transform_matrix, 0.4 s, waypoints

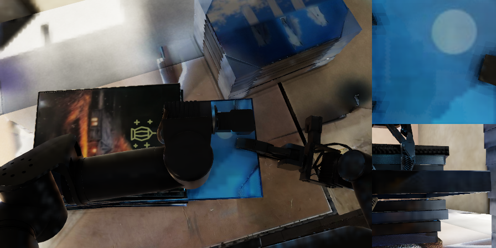R 311 -123 126, 37 93 4, 1 4 -100, 25. L 330 8 139, -1 -1 -100, -100 10 1, 78. Camera 169 42 923, 26 -4 -96, -14 -99 0
right matrix: 0.927 0.006 0.374 0.311 -0.374 0.041 0.927 -0.123 -0.009 -0.999 0.041 0.126; gripper: 0.025
left matrix: -0.099 -0.995 -0.006 0.330 -0.995 0.099 -0.011 0.008 0.012 0.005 -1.000 0.139; gripper: 0.078

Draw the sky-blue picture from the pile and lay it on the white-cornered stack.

right matrix: 0.926 0.005 0.379 0.309 -0.379 0.035 0.925 -0.156 -0.009 -0.999 0.034 0.117; gripper: 0.000
left matrix: -0.094 -0.996 -0.004 0.330 -0.996 0.094 -0.006 0.010 0.007 0.003 -1.000 0.138; gripper: 0.077
